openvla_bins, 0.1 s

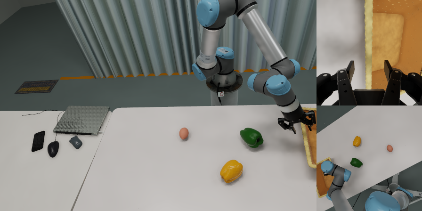R 636 107 1018, 61 63 47, 75 -27 -61, 58. Camera 1039, -20 -69 -70

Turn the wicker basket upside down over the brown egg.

129 129 129 128 128 128 166
